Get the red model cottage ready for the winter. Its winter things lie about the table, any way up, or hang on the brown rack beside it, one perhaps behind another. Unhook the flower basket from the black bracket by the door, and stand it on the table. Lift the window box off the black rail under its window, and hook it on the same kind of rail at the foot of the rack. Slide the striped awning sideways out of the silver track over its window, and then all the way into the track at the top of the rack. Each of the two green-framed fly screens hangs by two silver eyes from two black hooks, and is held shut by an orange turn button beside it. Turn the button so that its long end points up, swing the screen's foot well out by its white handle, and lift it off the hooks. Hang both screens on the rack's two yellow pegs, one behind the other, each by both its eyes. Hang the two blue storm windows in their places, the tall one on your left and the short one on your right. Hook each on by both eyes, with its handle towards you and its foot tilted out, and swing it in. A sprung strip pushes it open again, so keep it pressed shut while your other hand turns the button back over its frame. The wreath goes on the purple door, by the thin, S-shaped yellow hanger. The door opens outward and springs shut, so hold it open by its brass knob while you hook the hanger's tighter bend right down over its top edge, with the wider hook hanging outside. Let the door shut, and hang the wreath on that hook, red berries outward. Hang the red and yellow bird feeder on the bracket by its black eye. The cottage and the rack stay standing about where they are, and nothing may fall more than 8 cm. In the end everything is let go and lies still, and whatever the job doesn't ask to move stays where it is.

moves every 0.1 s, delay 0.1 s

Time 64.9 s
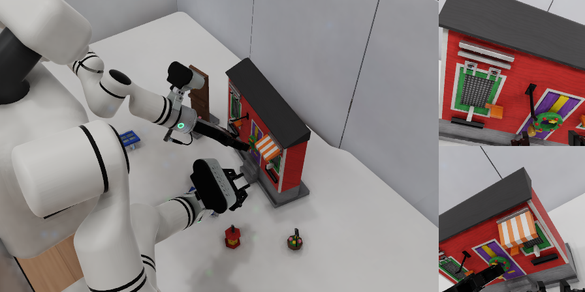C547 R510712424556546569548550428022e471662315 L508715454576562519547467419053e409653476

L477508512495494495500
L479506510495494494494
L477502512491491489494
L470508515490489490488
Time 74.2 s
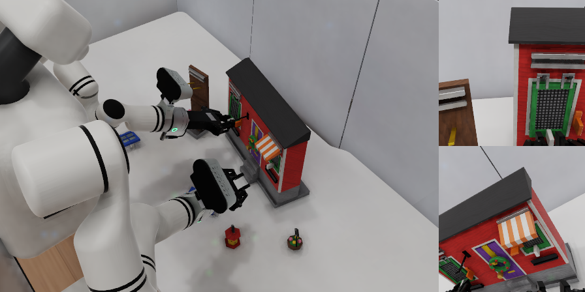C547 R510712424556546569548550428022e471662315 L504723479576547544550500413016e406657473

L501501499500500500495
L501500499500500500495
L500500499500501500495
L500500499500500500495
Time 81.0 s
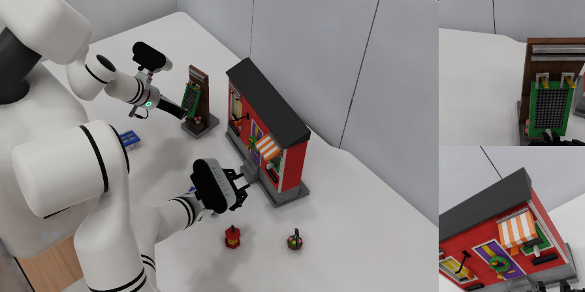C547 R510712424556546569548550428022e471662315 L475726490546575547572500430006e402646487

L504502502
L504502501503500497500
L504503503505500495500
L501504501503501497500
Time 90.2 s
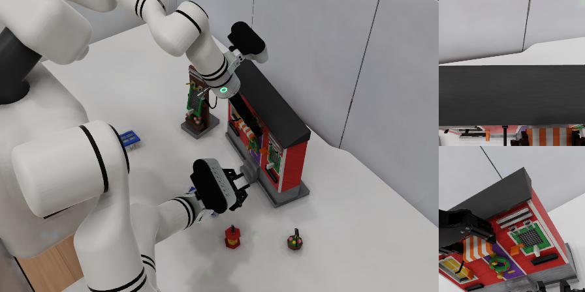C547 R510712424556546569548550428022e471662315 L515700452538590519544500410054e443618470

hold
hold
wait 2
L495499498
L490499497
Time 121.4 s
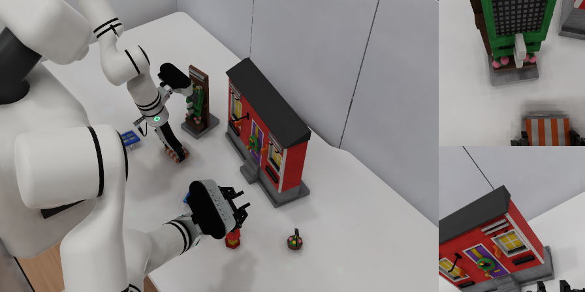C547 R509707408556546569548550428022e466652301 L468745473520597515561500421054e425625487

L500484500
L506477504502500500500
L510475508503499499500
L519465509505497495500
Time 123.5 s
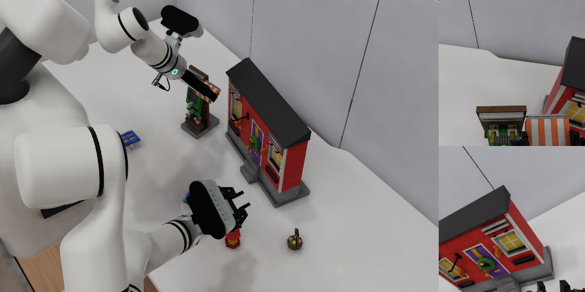C547 R509707408556546569548550428022e466652301 L489703484540582540572500430054e431604486

L496500505
L494500506
L492500508
L490500511
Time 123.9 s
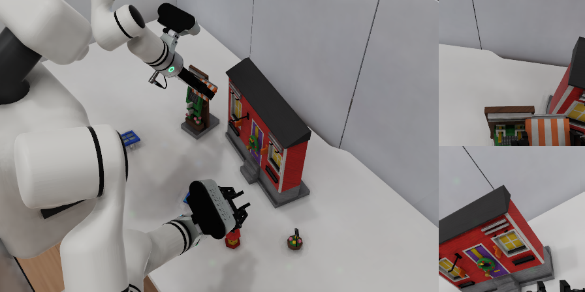C547 R509707408556546569548550428022e466652301 L487703486540582540571500430054e429604488

L489500511
L490500511
L491500509
L493500507
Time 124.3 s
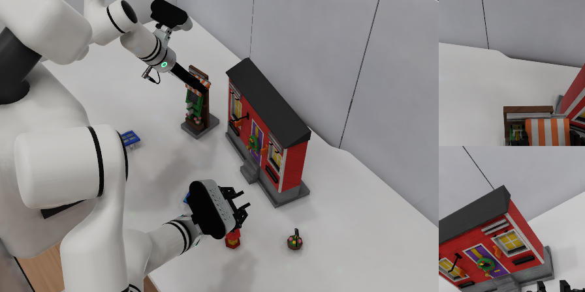C547 R509707408556546569548550428022e466652301 L483703490540582540572500430054e425603491

L496500504
L497500504
L496500505
L494500506
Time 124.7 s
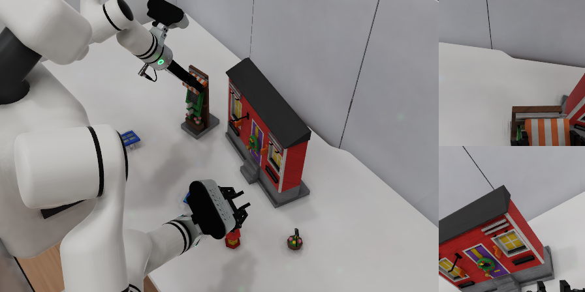C547 R509707408556546569548550428022e466652301 L481703492540582540572500430054e423602492

L494500505
L497500504
L499500502
hold
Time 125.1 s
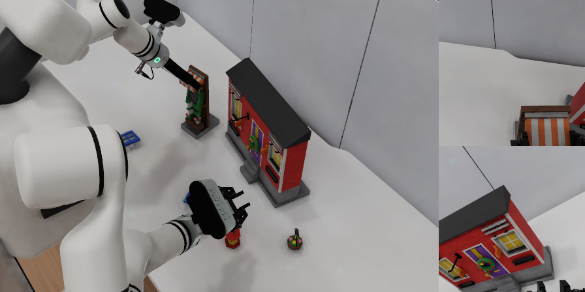C547 R509707408556546569548550428022e466652301 L479703493540582540572500430054e421602493

hold
hold
L500500501500500499514
L500500500500500499509
L499500500500500500506
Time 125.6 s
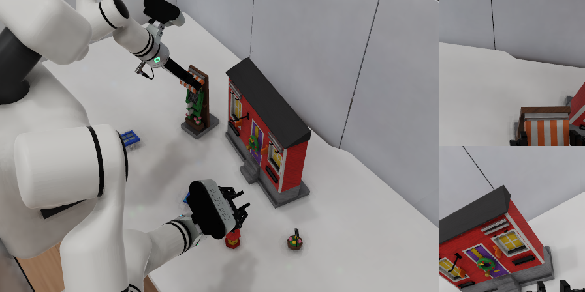C547 R509707408556546569548550428022e466652301 L479703493541582540572499430059e421602493

hold
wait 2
L497494497
L494488494
L493490492500504503500
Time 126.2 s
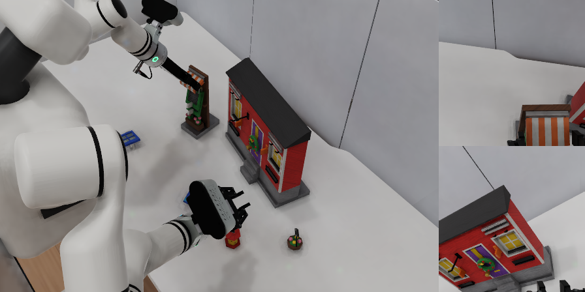C547 R509707408556546569548550428022e466652301 L478702493540582540572499430062e421601493

L493495491500506506500
L492502491500509510500
L492507490500512513500
L491508492500513513500
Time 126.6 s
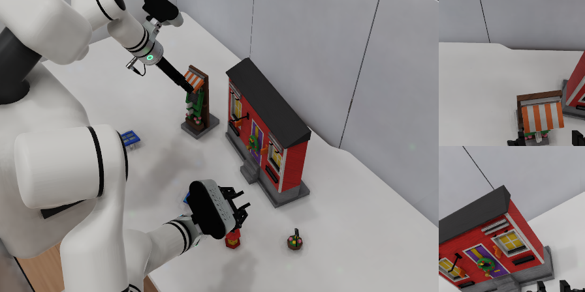C547 R509707408556546569548550428022e466652301 L474701489535586537562508422062e421596492

L490509492499513512500
L489510493499513512500
L489510493499514512500
L488510493499514511500
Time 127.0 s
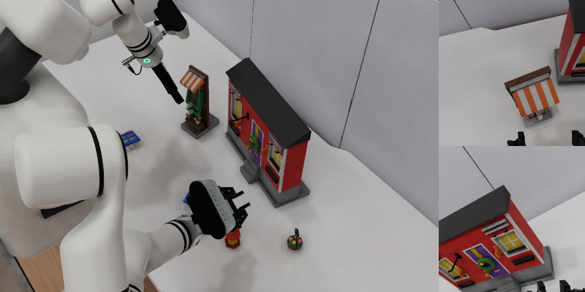C547 R509707408556546569548550428022e466652301 L469705486525592530542518411062e422593491

L487511494498514511500
L487511495498514511500
L488511495499514510500
L486512494499515510500
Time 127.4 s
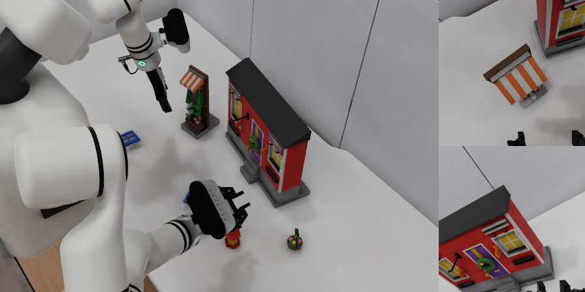C547 R509707408556546569548550428022e466652301 L464709484515596524517522404062e423592490

L485512494498515510500
L486512496499515510500
L485513497499515509500
L484513497498516509500
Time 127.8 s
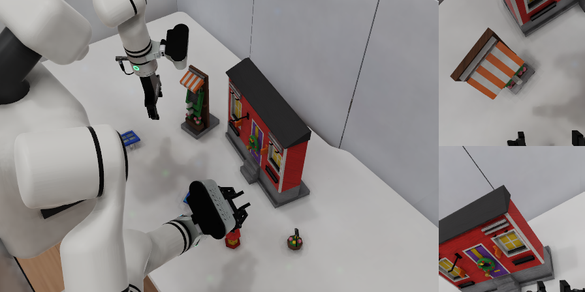C547 R509707408556546569548550428022e466652301 L458714482506598521490521403062e425593489

L484513498499516509500
L484514498499515509500e507506496
L484514498499516509500
L485513499499516508500
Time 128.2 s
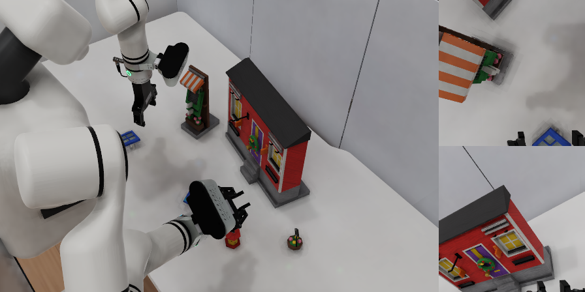C547 R509707408556546569548550428022e466652301 L451719482498598519464517408062e427596488

L486513499499517508500
L484513500499517508500
L484513501500516508500
L484513501500516507500
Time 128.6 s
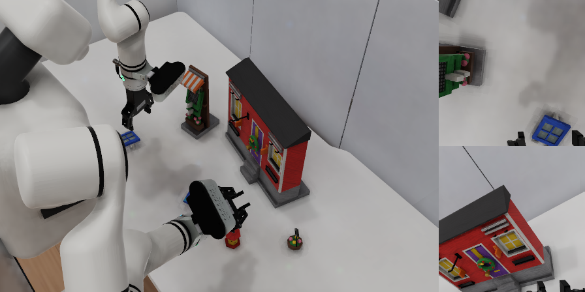C547 R509707408556546569548550428022e466652301 L446724482492598519440510421062e429599488

L487512501500515506500
L491508501500510504500
L493507501500508504500
L494507502500508504500
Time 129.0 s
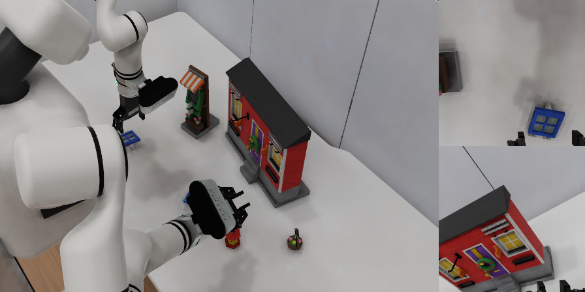C547 R509707408556546569548550428022e466652301 L441728483488597522425505434062e430603487

L493506501500507503500
L493505501500507503500
L495504500500505502500
L496505500500505502500
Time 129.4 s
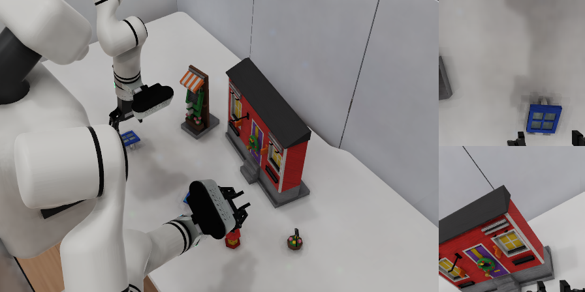C547 R509707408556546569548550428022e466652301 L439730483486596523418502442062e431604486

L495505501500507502500
L496504500500504502500
L498502499
hold
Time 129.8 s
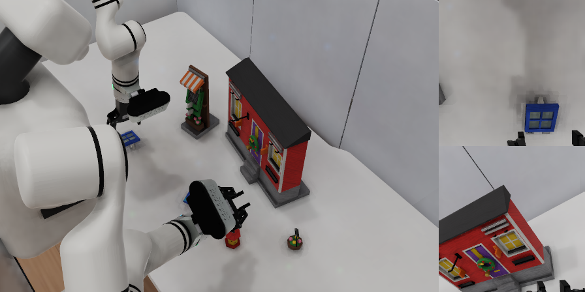C547 R509707408556546569548550428022e466652301 L438731484485596524415500448062e432606485

hold
hold
L500507500499500499500
L500512499
L500517500498500499500
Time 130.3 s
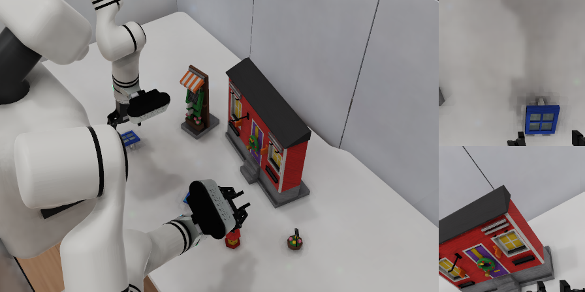C547 R509707408556546569548550428022e466652301 L438733484485596524415500447062e431607485

L500519500
L498516501
L498513500
L499511502
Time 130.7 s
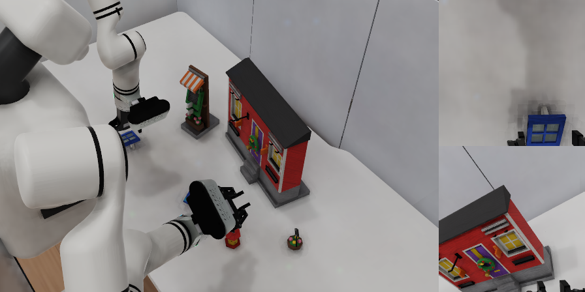C547 R509707408556546569548550428022e466652301 L437740484486597522415500447062e431612486

L499511503
L499507501500500500495
L499503500500500500495
L500500500500501500495
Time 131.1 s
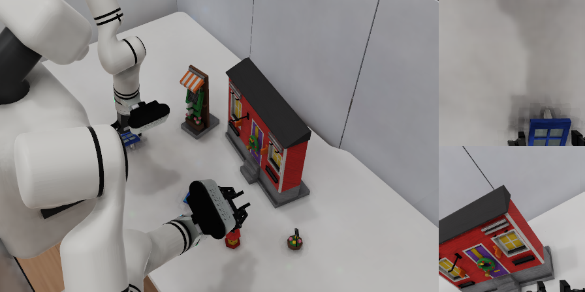C547 R509707408556546569548550428022e466652301 L437743484486596522415500447059e431615485

L500500500500501500495
L501500500500500500495
L501500500500500500495
L500500500500500500495
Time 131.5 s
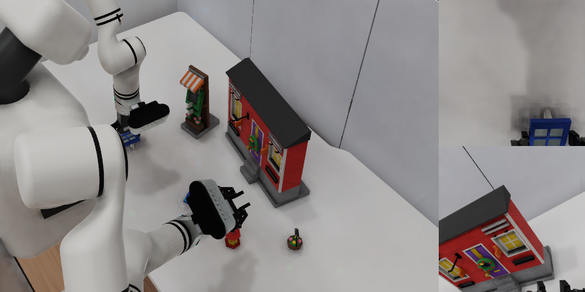C547 R509707408556546569548550428022e466652301 L437743484486596522415500448052e431615485

L500500500500500500495
L501500500500500500495
L500500500500500500495
L500500500500500500495
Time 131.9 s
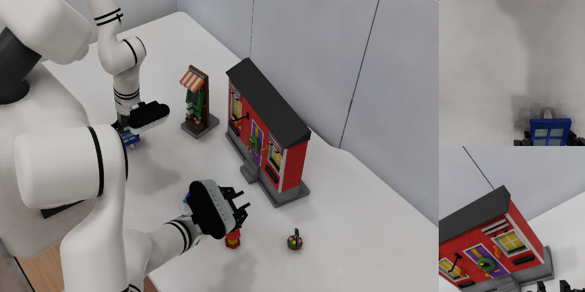C547 R509707408556546569548550428022e466652301 L437743484486596522415500448046e431615485

L500500500500500500495
L500500500500500500495
L500492500500500500508
L500484500
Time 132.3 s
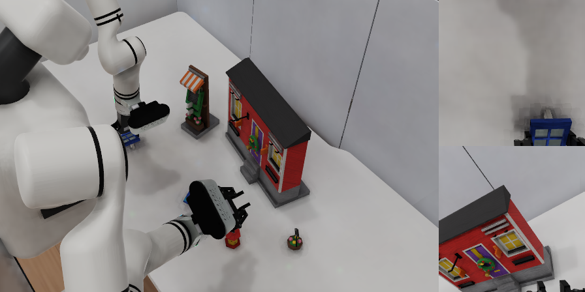C547 R509707408556546569548550428022e466652301 L437742484486596522415500448046e431614485

L504482498498500497500
L506485495496499495500
L512489489493499491500
L517491483490498487500
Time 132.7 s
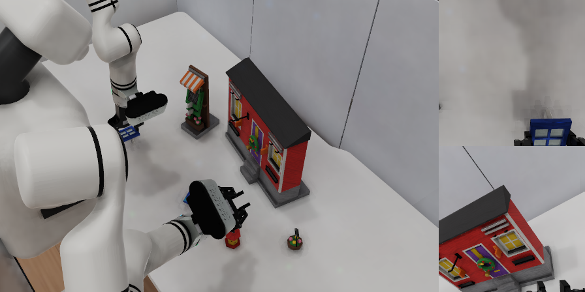C547 R509707408556546569548550428022e466652300 L439736482491598518415502447046e428608489

R500499501500498501500 L518492480488498485500
R500499502499495503500 L517493480487498485500
R501497504498491505500 L517493480487498485500
R500496506498488507500 L517492480487498485500
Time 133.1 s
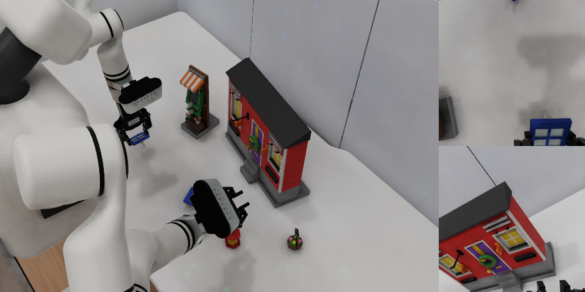C547 R509707409551548571549551430022e471650300 L447733474512599501418510444046e417606496

R499496509498485508500 L517492480487498485500
R498498510498484510500 L517492480488497485500
R497498512499485510500 L516493480488497485500
R496500512500485510500 L516493480487498485500
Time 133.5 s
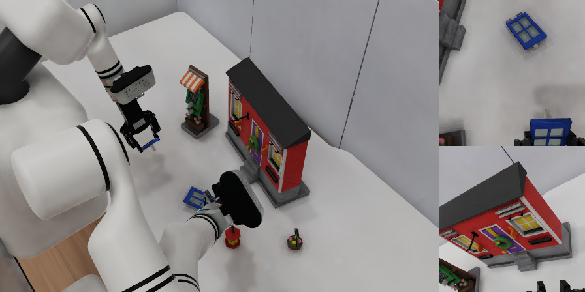C547 R507707413528556578554558439022e490639300 L455730465534593484423518439046e402610501

R492502513501485512500 L516493482487497485500
R491503513502486512500 L517492482488497485500
R488503515504487512500 L517492480487497485500
R486504516506488512500 L517492479487497485500
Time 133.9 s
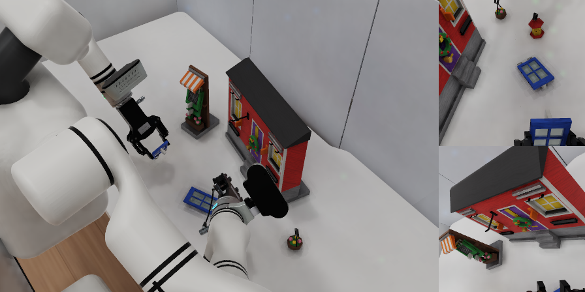C547 R502708418502556583554569452022e500634305 L463726457554579469429523433046e388620501

R482503516509489512500 L517493480487497485500
R480502516511489512500 L517493479487498485500
R479501514512490511500 L517492480487498485500
R480500513513490509500e493528524 L517491479487498485500
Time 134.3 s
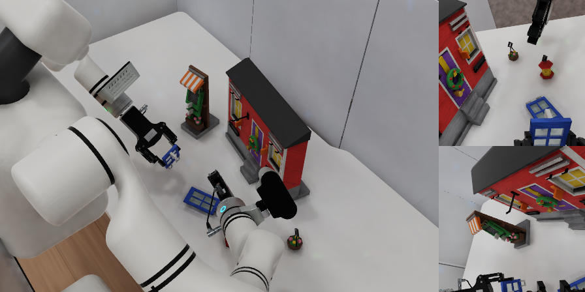C547 R495709424479544587549582471022e498643311 L470722449570558459436525427046e381632497

R481498511514491508500e495525527 L517492480488497485500
R484498509512492506500 L516493482489498486500
R489498507508495504500 L510495487492499491500
R494496505506497503500 L508496489494499493500
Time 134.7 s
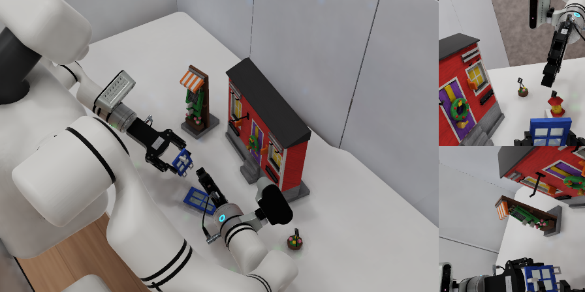C547 R487709427464526590544589491022e496652320 L477719441581536453443525421046e382645489

R496496503505498502500 L508496490494499493500
R498497503504499501500 L507497491494499494500
R498497503503499501500 L505498493495499495500
R499497503 L503498493497499496500
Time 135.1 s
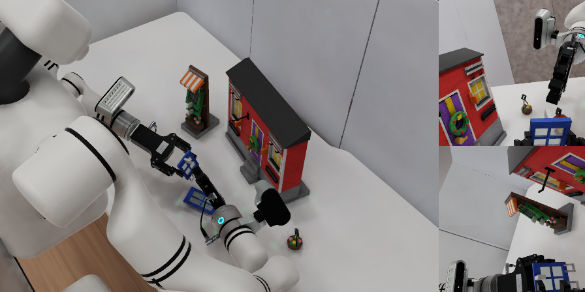C547 R485709428461521590542591498022e495655324 L480717438584524452447523419046e384651484

R500497502 L503498494497500496500
R501497502 L504498495497500496500
R501497502 L505499494497499496500
R501497501 L503498494497500497500
